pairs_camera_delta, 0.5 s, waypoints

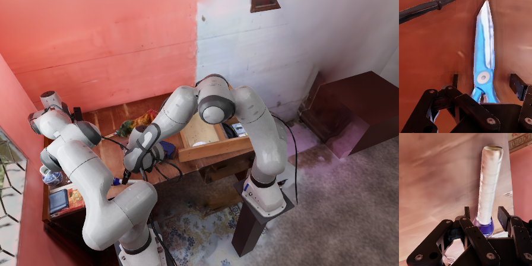R -375 233 1224, -39 74 55, 0 59 -80, 47. L -744 39 1435, 0 68 74, 44 66 -61, 79. Camera 1094, 0 -67 -74

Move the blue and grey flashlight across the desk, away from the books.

R: position x=-1 y=+8 z=+1 rotation rx=+0.0 ry=-3.4 rz=-3.5 grip=-1 | L: position x=+1 y=-14 z=-15 rotation rx=+0.3 ry=-0.4 rz=-0.4 grip=+1
